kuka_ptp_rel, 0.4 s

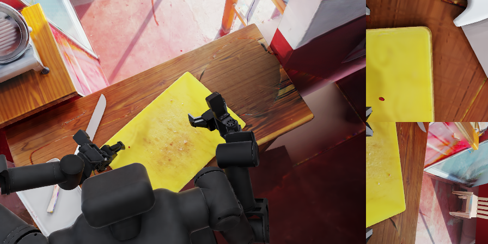R joints 22 -13 -26 -152 -1 70 42, 364 -311 236, 79 26 -56, 32 -95 0, 107. L joints 106 138 60 -118 155 -25 43, 326 61 34, 14 -26 -96, 44 -85 29, 107. Camera -57 -114 1370, 32 -10 -94, -30 -96 0

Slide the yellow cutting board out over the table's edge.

R: PTP_REL {A1 15.69, A2 4.24, A3 -1.05, A4 2.04, A5 2.91, A6 -27.51, A7 -1.00}
R: GRIP(99.9)
L: PTP_REL {A1 2.04, A2 2.20, A3 -0.34, A4 3.43, A5 -0.24, A6 0.09, A7 -1.72}
